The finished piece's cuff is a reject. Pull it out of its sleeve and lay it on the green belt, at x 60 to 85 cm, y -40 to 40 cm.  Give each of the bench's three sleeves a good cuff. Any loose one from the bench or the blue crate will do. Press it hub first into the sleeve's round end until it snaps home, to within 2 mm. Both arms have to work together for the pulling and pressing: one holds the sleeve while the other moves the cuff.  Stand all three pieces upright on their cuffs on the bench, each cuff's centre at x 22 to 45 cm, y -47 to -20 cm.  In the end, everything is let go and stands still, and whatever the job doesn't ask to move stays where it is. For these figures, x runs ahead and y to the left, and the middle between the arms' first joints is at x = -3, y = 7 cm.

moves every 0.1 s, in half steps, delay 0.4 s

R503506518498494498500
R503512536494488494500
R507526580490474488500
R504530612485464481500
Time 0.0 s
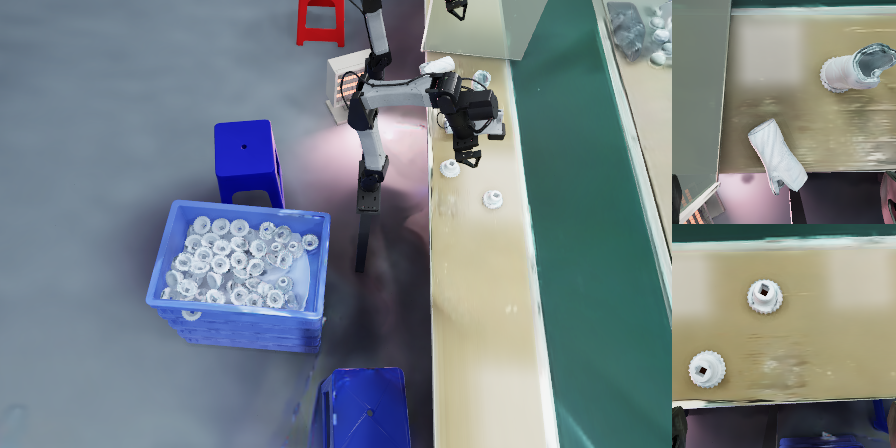C563 R594772442548587496491500400098 L602772591548588497495499400098

R503536634487458474500
R503542638489460472500
R503548638493464472500
R505552636495468472500
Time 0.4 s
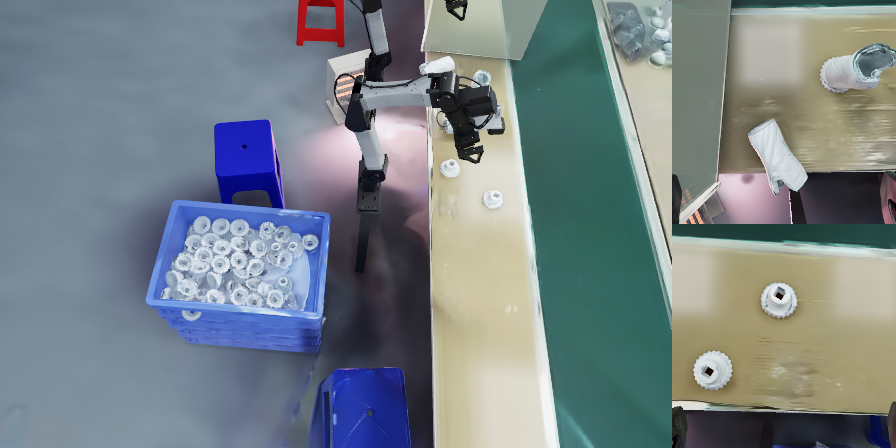C563 R596776451552586499503497400098 L602772591548588497495499400098

R505552634499474472500
R505550632503480472500
R505550632507486474495
R509552632511490474495
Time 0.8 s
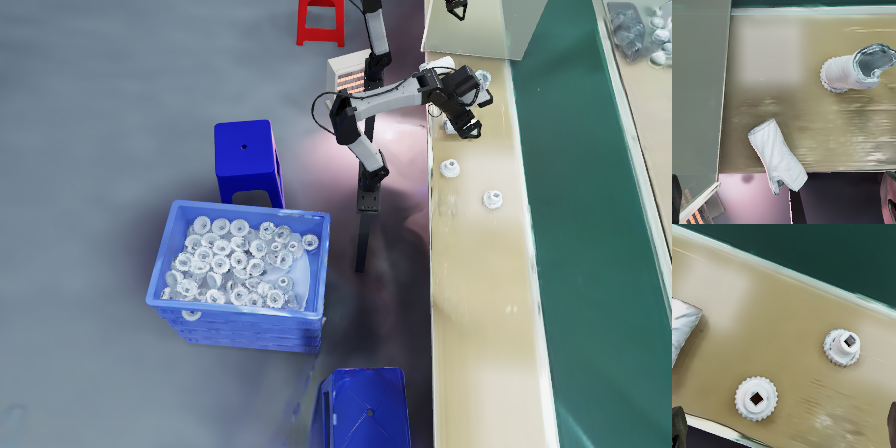C563 R599784478564575513532489406098 L602772591548588497495499400098

R511562632513496477500
R509566630513500481500
R509566628517504483500
R511566626521508483500
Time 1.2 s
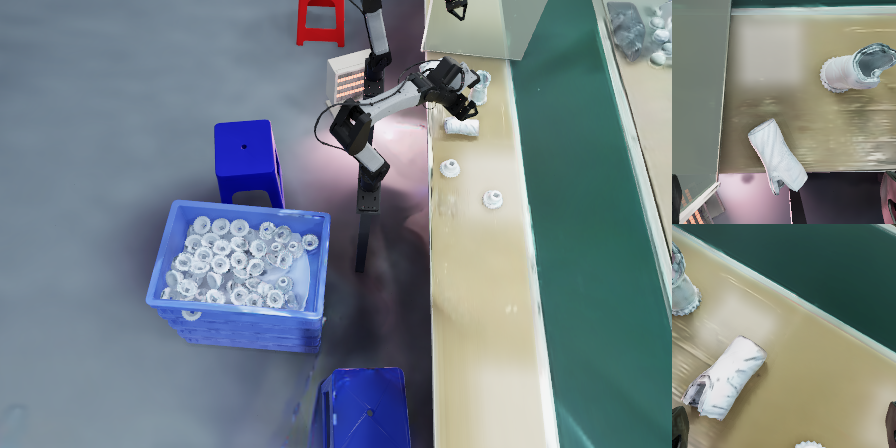C563 R601791505574561529547485413095 L602772591548588497495499400098

R516582615523514483500
R520598605525520485500
R525620573524526489495
R530630549524530491495
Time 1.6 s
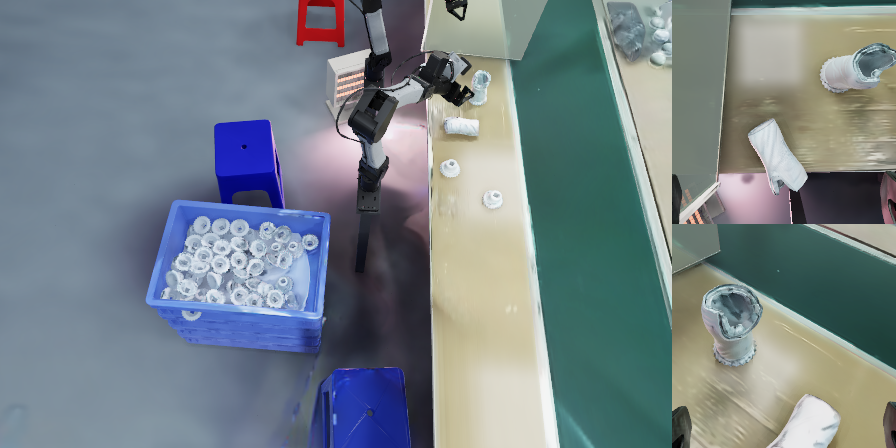C563 R603800531579545541551488415094 L602772591548588497495499400098

R527602521520528493500
R520576509516524495500
R512522506514516495500
R506496508512510496500
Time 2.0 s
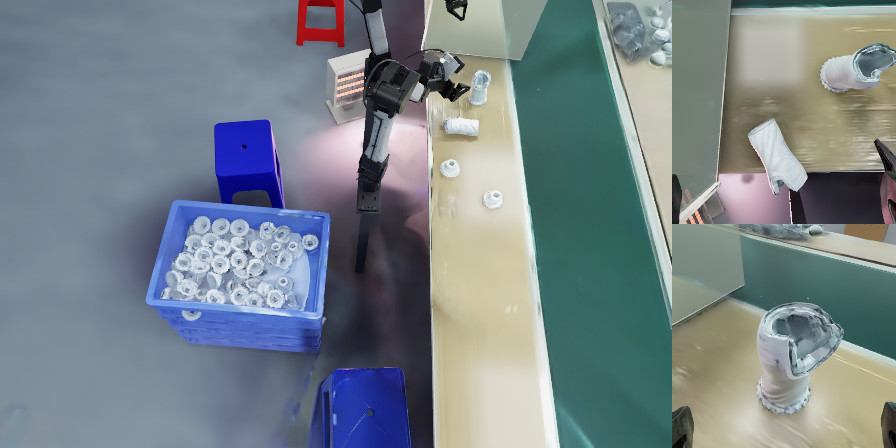C563 R608816550586529542545497411091 L602772591548588497495499400098

R502484508510506498500
R502486512510504498500
R500488512508502498500
R500488512508502498500
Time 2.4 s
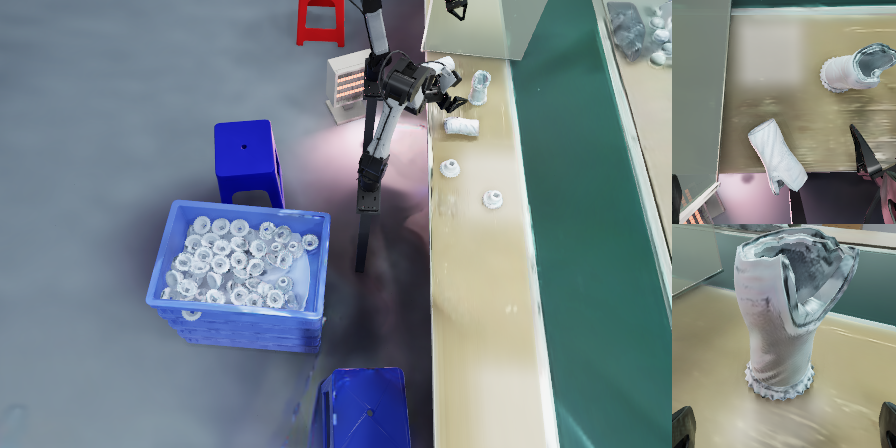C563 R611830551590526535536500407090 L602772591548588497495499400098

R498492508
R500496504
hold
hold
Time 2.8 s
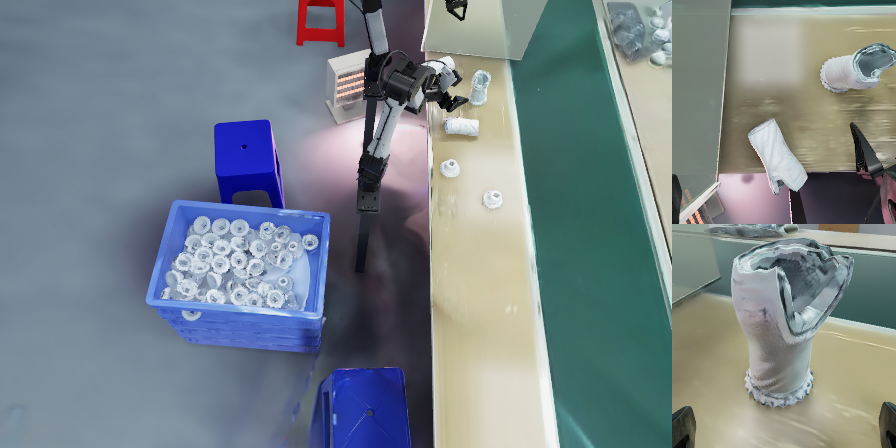C563 R611829552591524534535502406090 L602772591548588497495499400098

hold
hold
R514506507
R531512513
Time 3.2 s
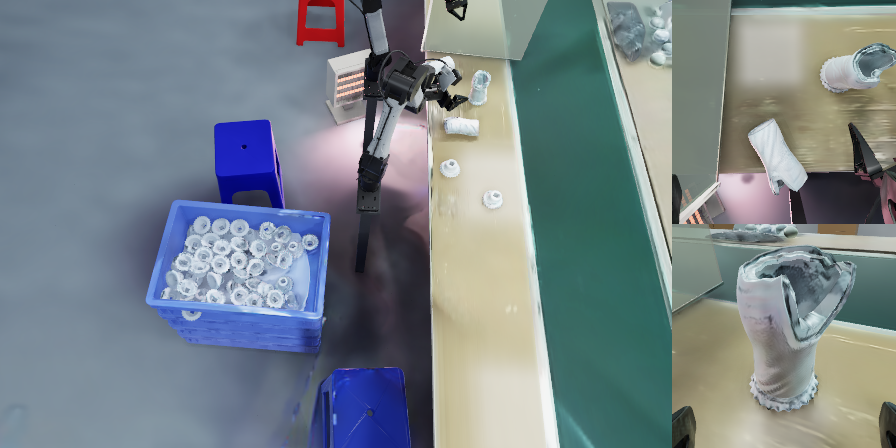C563 R611828552591523534534504406090 L602772591548588497495499400098

R563524522502500500500
R585532527
R597528526
R591522527
R567512523498494502500
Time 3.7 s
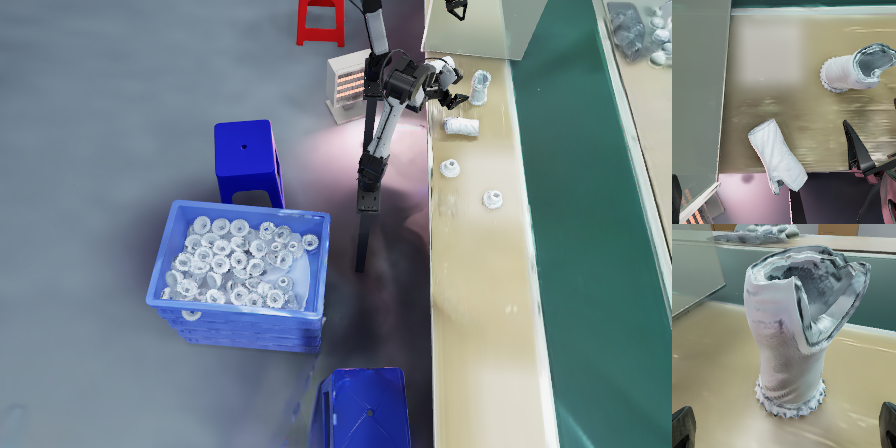C563 R613829555591522534534505406090 L602772591548588497495499400098

R547510516496494502500
R524510507494494502500
R514510501494494502500
R508510498494494502500
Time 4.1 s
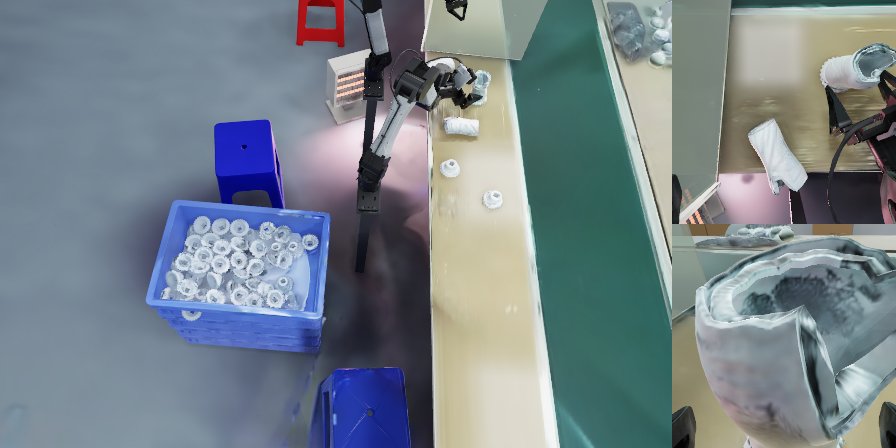C563 R628833560592521532531507405090 L602772591548588497495499400098

R508510496494496502500
R510510494494496502500
R510510494494498502500
R508508494494498500460
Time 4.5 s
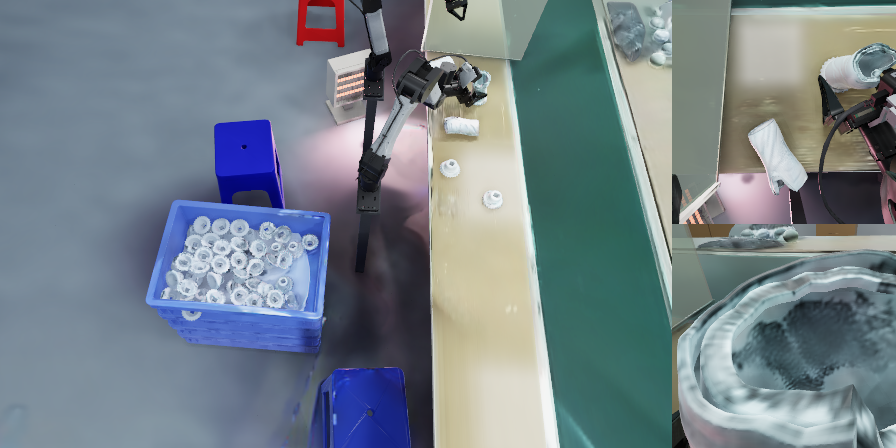C563 R631833562592521533532508406090 L602772591548588497495499400098

R504504498496498500460
R500502500498498500460
R498502502500498500460
R498502500500500500460
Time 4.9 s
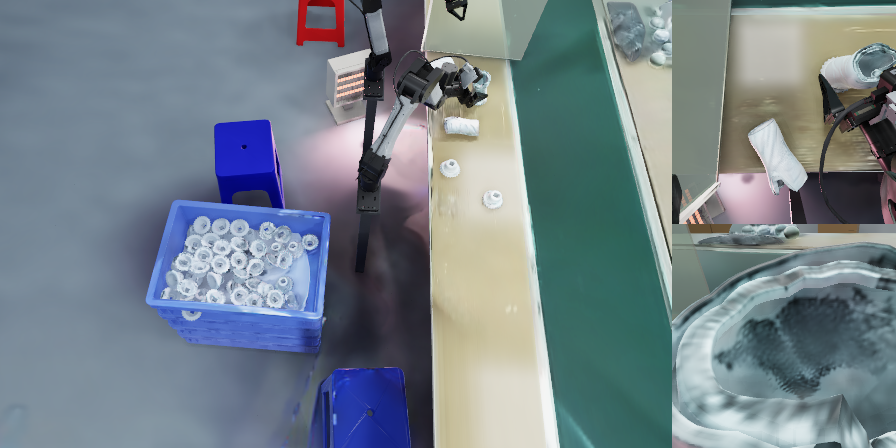C563 R632834561592522534533507406080 L602772591548588497495499400098

R498502500500500500460
L504504490492502490500
L507510480485504481500
R494484496 L512516452468514459500
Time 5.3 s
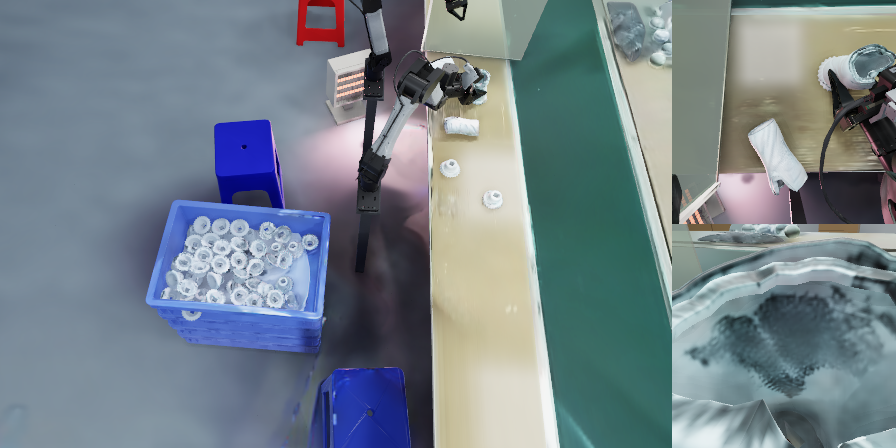C563 R632834561591523534533506406056 L602772591548588497495499400098

R490466492502500502490 L511516432454520442500
R483430473518500509490 L507520412446534436500
R474392451533502515490 L506524398444548436500
R479366423561508524490 L504528394448560440500
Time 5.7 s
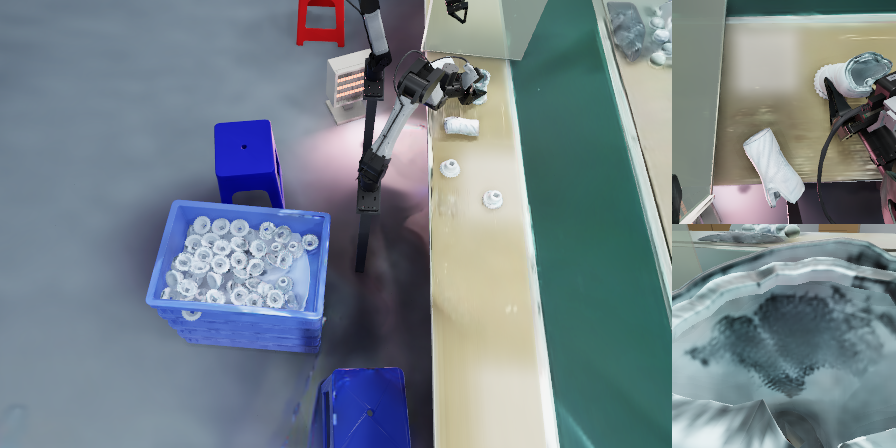C563 R632834561591523534533506406056 L604775590551586495494498400098

R489344408587514529490 L498534394452566448500
R494352398603520534490 L494532400462572455500
R490374398610520542490 L488530406469574461500
R486392400610520546490 L489530412477578467500
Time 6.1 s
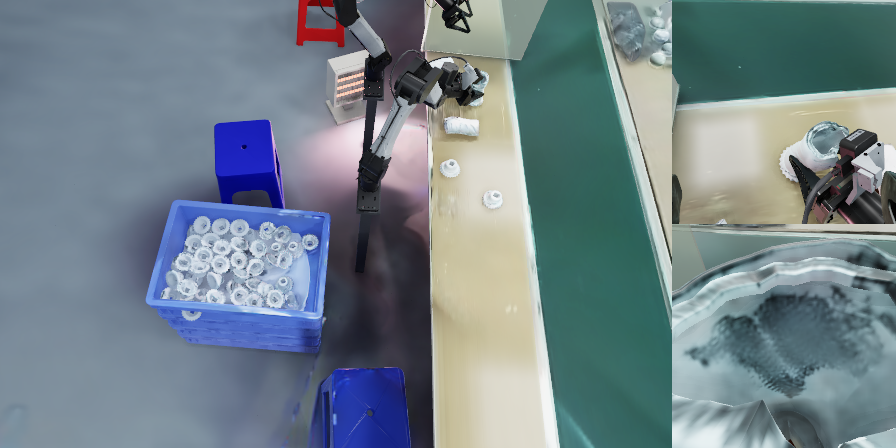C563 R629833558589530535535507406056 L609778581578556472477484404098

R482400403610522548490 L487536416483580471500
R481396417612522548490 L489542412489578478500
R477396427612522548490 L488542406493576484500
R473406463606514548490 L487526416498560488500
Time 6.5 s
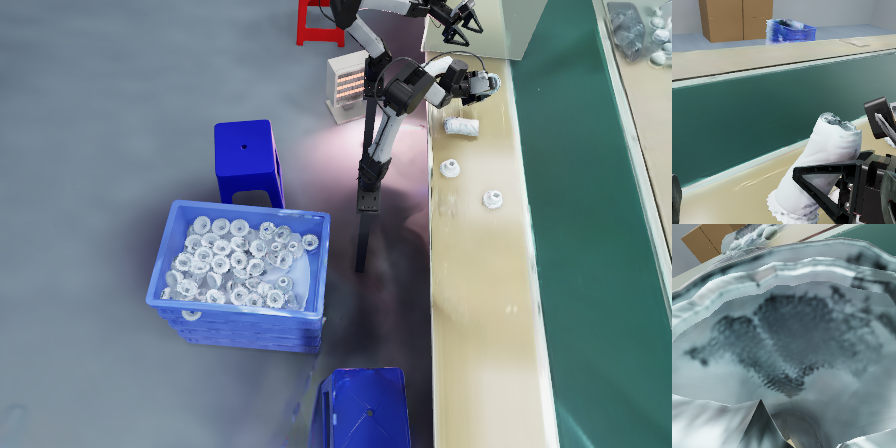C563 R629814542588531537519548414056 L613782567578519440442485420098

R466418493600508548490 L492516434498544494500
R469434521579502537490 L494494460500526494500
R475430531565500526490 L499484480500514494500
R485430521544500510490 L502480492500506494500
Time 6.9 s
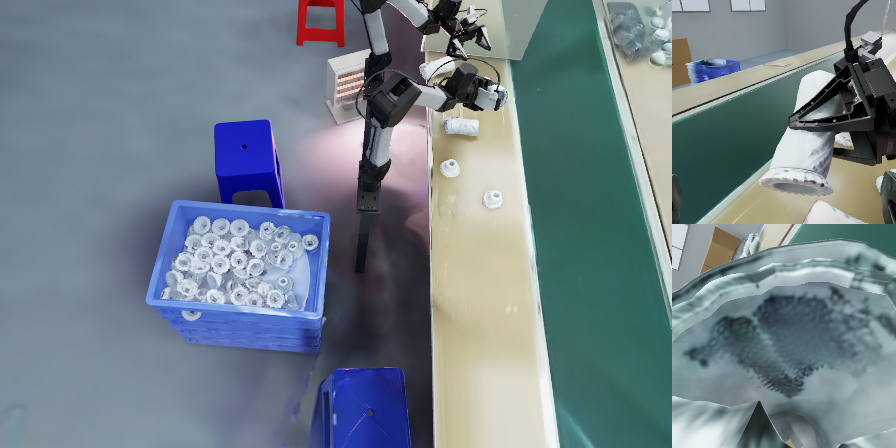C563 R628802526585535540491584446056 L616788555552502415415497448098

R490436510530502503490 L502480494500506494500
R492440502520502497490 L504480494500504494500
R496440500516502493490 L504482494500504494500
R496440500514502491490 L504486496
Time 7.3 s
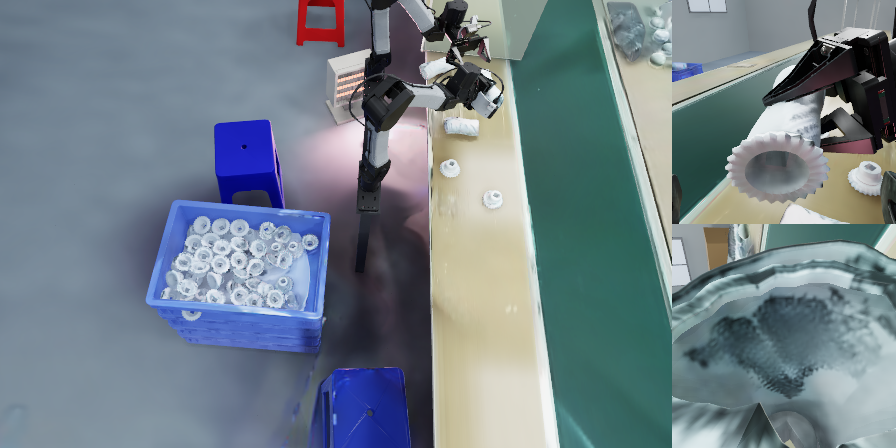C563 R624798526577539550465592482056 L615792547537501407407496463098

R496440498512502490490 L502492498
R498448498510502490490 L500496500
R500468498506502494490
R500490498
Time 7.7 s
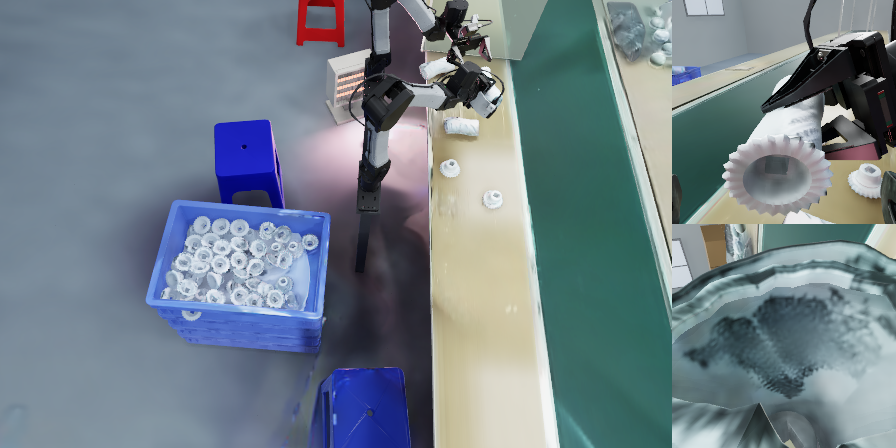C563 R624798527576539552461591487056 L615791547536500407407498464098

hold
hold
hold
L506498488
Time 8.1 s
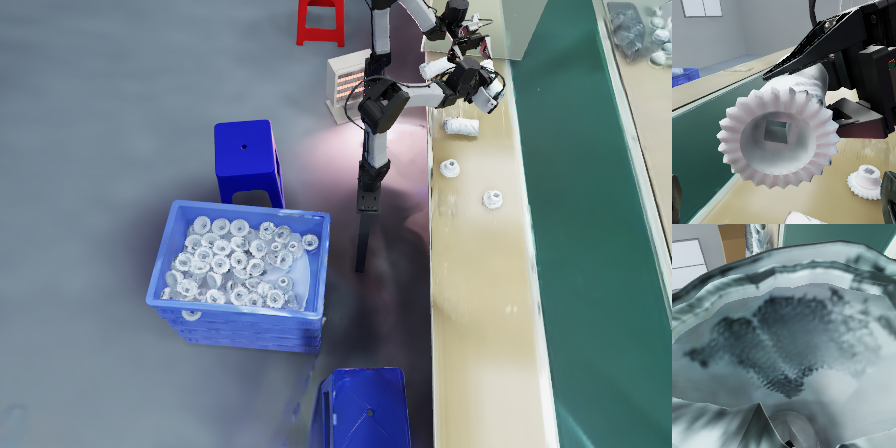C563 R623790527578533554465593493056 L615790547535500406406498465098

L511496478
L520496457
L532498447
L532502455500494502500
L531504471500490502500
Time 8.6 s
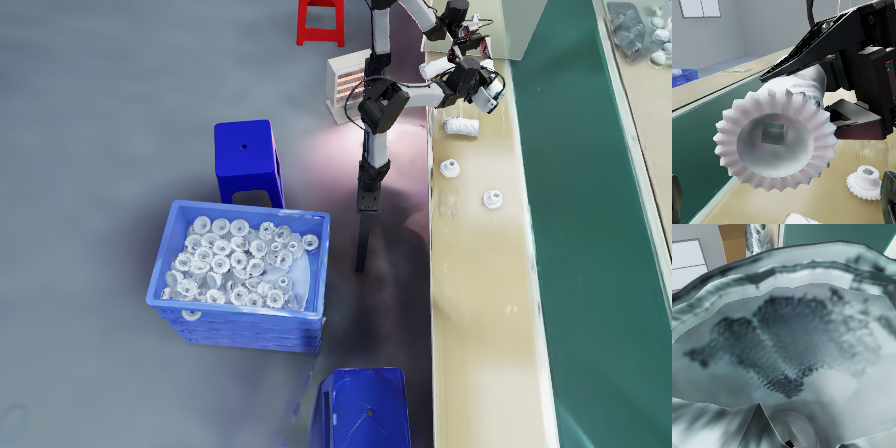C563 R623790527578533554465593493056 L615790545534500406406499466098

L522506489500490502500
L516506497500490502500
L512504504500492502500
L510504504500494502500
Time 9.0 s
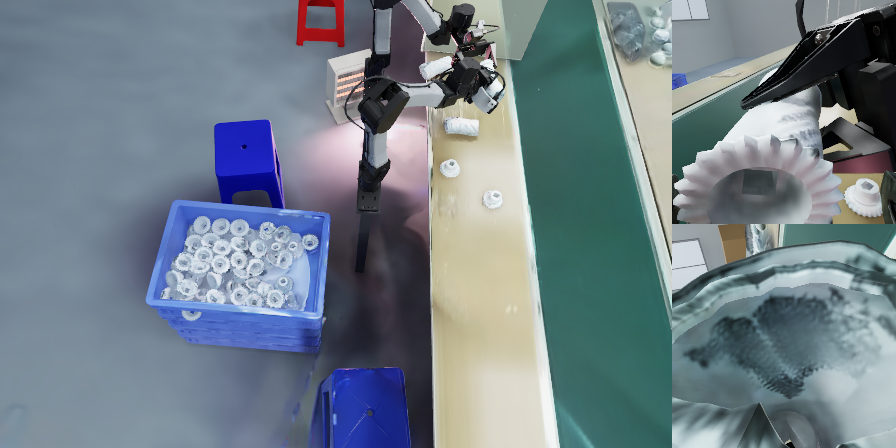C563 R623790527578533554465593493056 L617788537530499405405500470098

L508504502
L508504502
L508504502500496502460
L504504502500498502460
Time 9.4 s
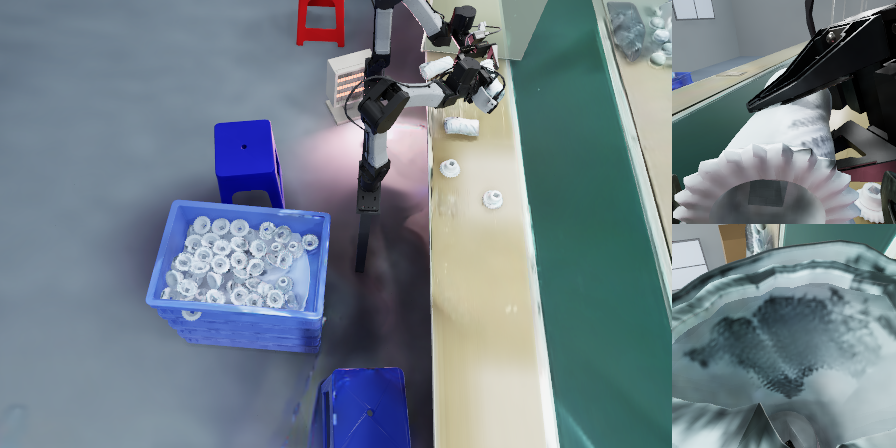C563 R623790527578533554465593493056 L618789535533499405405499467098

L502502500500498502460
L500502500500500500460
L500502500500500500460
L500502500500500500460
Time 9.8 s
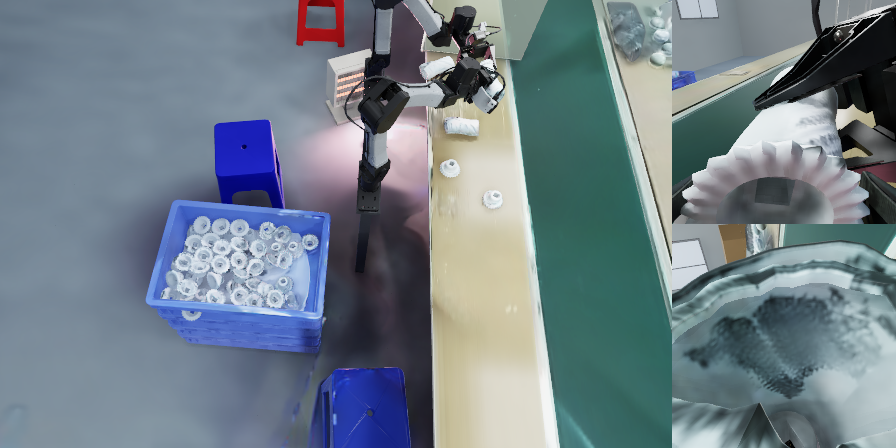C563 R623790527578533554465593493056 L619789536534500406406499466073

R509504486498508500490 L500502506
R519504471498516498490 L500502510500498500490
R526504455496522498490 L501502516
R532504445494528498490 L501504518500496502490
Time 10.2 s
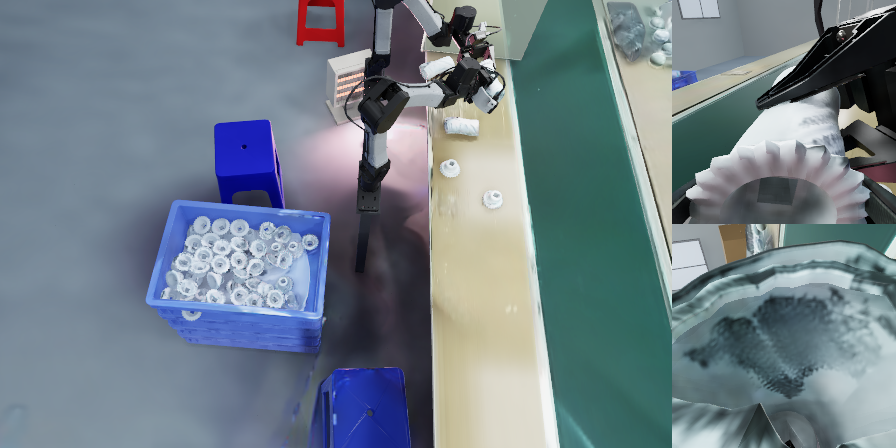C563 R623790527578533554465593493056 L619789536535500406406499465069

R537504433492534496490 L499504522
R543504422492540496490 L499504526
R545504414490544496490 L499504532
R549504408490546496490 L497504536500494502490
R550504404490548496490 L497504538500494502490
R548504404490546496490 L493504536500494502490
R524506443494528498490 L487504525
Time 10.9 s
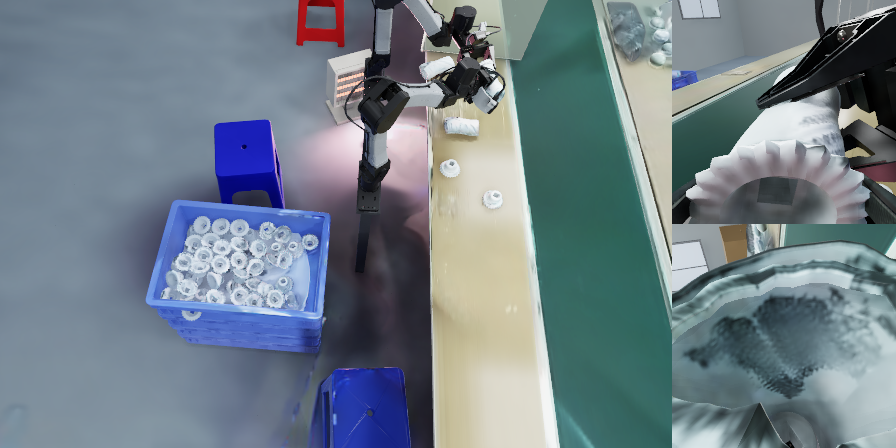C563 R624790527578533553465594493056 L620789536535500406406499465069

R511506470496516500490 L481502521
R505510484496508502490 L479504515
R504510490498506502490 L478502511
R502510494 L478502507
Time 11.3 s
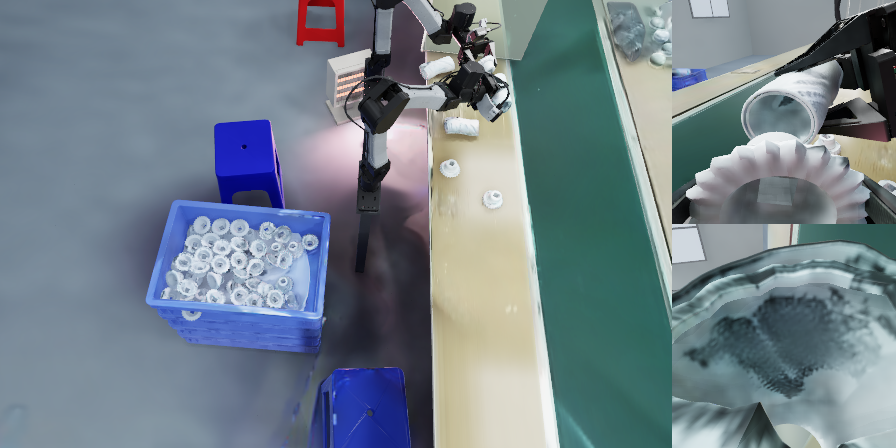C563 R630790515588532536467594496056 L621789541538500408408499462069

R502510494 L480502507
R502512494 L480502507
R500510496 L480502507
R500510498 L484502505
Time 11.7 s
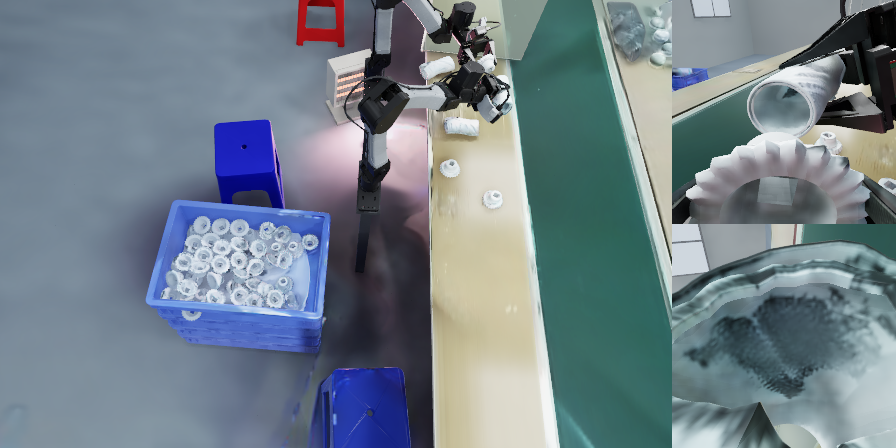C563 R631789514589532532468595497056 L621789542539500408408499461069

R500510498 L490502502
R500508498 L496504502
R500508498
R500504500
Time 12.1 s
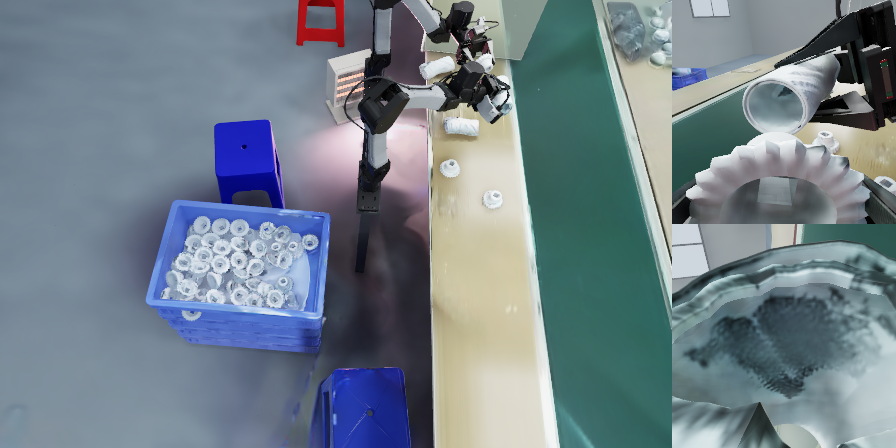C563 R631790513589532531468595497056 L620789542538500408408499462069

hold
hold
hold
R504510498490494498490 L518504509500492500490
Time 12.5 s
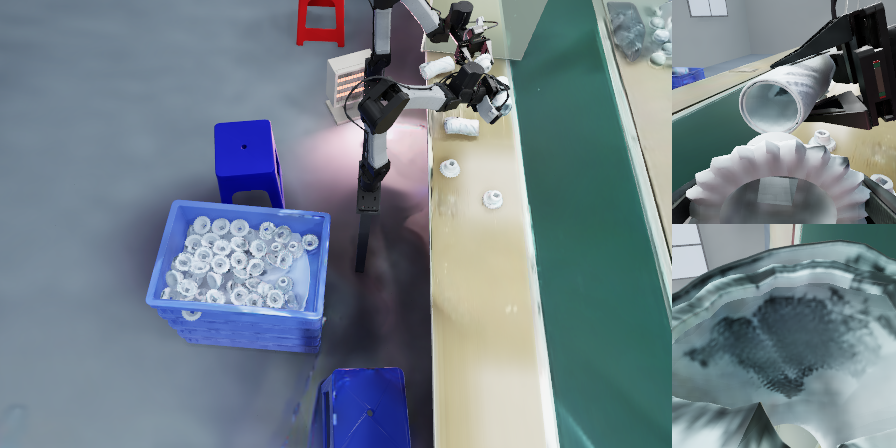C563 R631790513589532531467594497056 L619790543538500407407498462069

R508518496482488495490 L535510519500484504490
R516536491461474485490 L578524539500466510490
R522552493443460478490 L614538556501452516490
R526574497425448471490 L651546570503440520490
R524586501413442467490 L665540580505434518490
R522586505408436461490 L671536586507432516490
R520582507408434455490 L674540590509432516490
R518578507410434449490 L671546586513432516490
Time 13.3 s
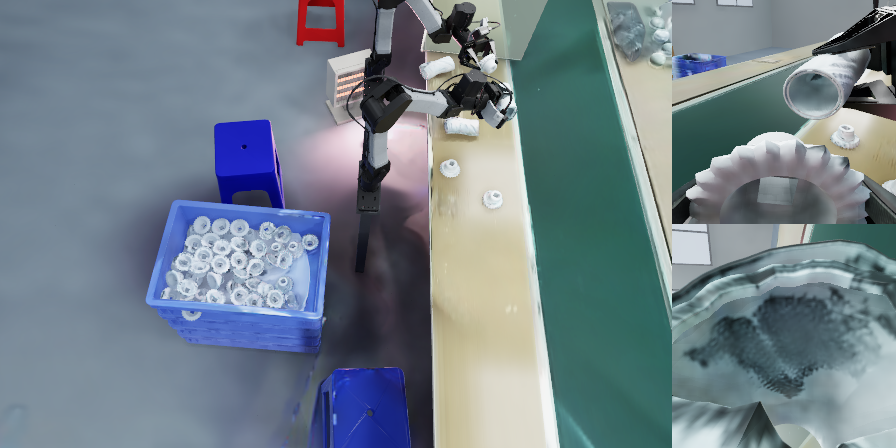C563 R634792509590529532474595484056 L625794547547503412412493453069

R514580507412434447490 L669552584515434517490
R514580507414434445490 L667562572517438517490
R514578505416434441490 L664568562519442517490
R512580508422438439490 L660580546521446517490
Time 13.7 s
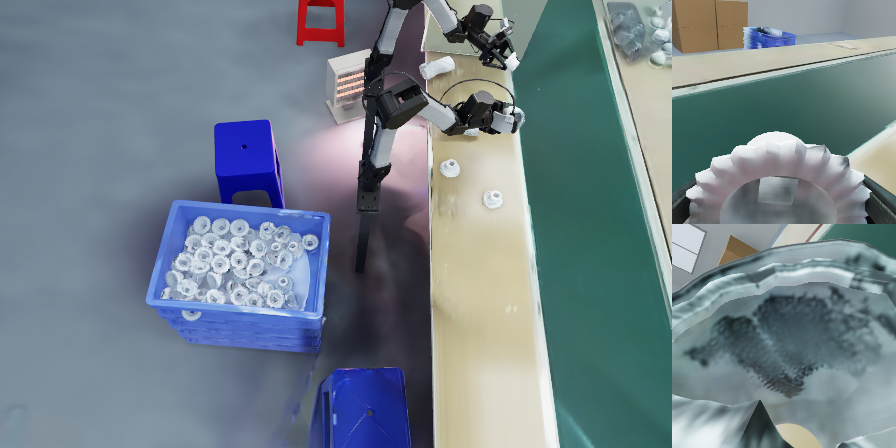C563 R640806505586528543504580440056 L652803559573515433435484426069

R512578510430440437490 L655588528523450517490
R511578516446450448490 L643594517525454515490
R509578518460460457490 L633600513527456513490
R503566520475472473490 L605594512522462509490
